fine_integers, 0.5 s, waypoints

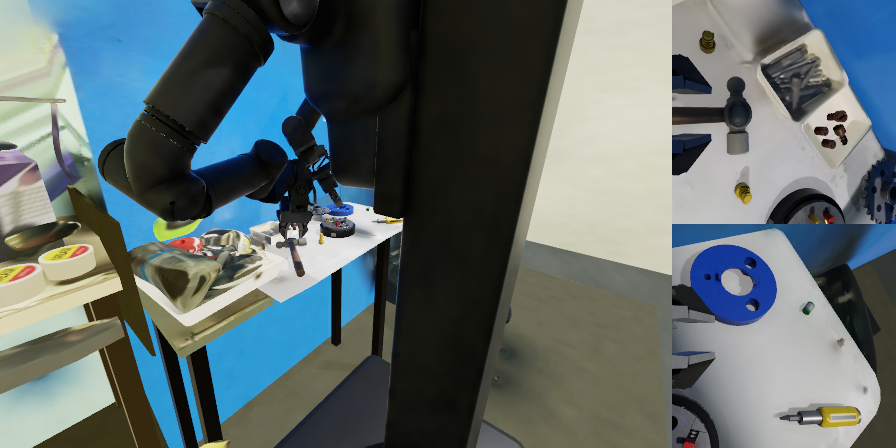R 319 -289 79, -4 -54 -84, -86 45 -25, 26. L 220 15 69, 44 -24 -86, -57 -82 -6, 35. Camera -402 537 393, 62 -70 -35, -75 -66 0
31893,-28932,7862,13462,-23899,6773,2604,22014,1463,6857,27997,-8917,7779,3506

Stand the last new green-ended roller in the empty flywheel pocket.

29963,-39035,6874,18079,-17356,9279,2718,22022,1458,6859,27998,-8919,7772,3554
